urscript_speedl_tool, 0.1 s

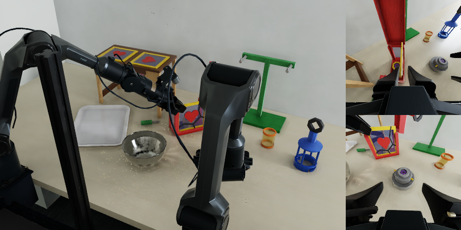R 143 656 778, 4 55 84, 100 1 -5, 99. L 25 584 951, 70 64 33, 38 5 -92, 21. Camera 706, 0 54 84, 100 0 0

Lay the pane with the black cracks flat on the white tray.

speedl(in_tool([0.000, 0.000, 0.000, 0.00, 0.00, 0.00]), a=5) # right
rq_move(1) # right
speedl(in_tool([-0.008, -0.010, 0.017, -0.17, -0.50, 0.06]), a=5) # left
rq_move(198) # left
